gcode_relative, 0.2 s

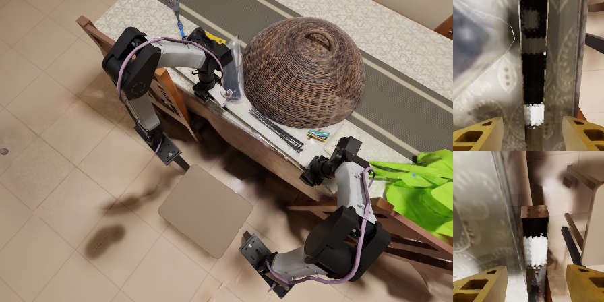R 342 -182 15, -4 17 -99, -99 -13 2, 44. L 280 311 15, -1 0 -100, -99 -14 1, 45. Camera 35 -62 809, 17 18 -97, 74 -68 0

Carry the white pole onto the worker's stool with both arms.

T1 G91 G1 X-0.3 Y0.0 Z-0.8 A0.0 B0.0 C0.0 S44.2
T2 G91 G1 X0.4 Y0.1 Z-0.3 A0.0 B0.0 C0.0 S44.4
